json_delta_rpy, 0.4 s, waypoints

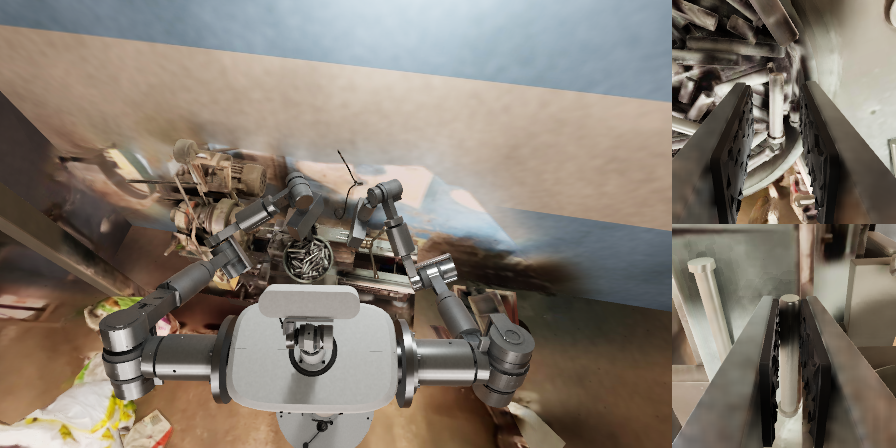R 516 -94 227, 4 20 -98, -99 17 -1, 7. L 505 52 266, -6 -12 -99, 89 -46 1, 19. Camera -126 -36 1414, 51 0 -86, 2 -100 1

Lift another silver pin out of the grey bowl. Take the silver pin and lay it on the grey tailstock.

{"right": {"position": {"x": 4.1, "y": -5.9, "z": -6.0}, "rotation": {"roll": 0.0, "pitch": 0.0, "yaw": 1.4}, "grip": 0.00}, "left": {"position": {"x": 0.0, "y": 0.0, "z": -2.0}, "rotation": {"roll": -0.4, "pitch": 0.2, "yaw": -0.9}, "grip": 0.18}}
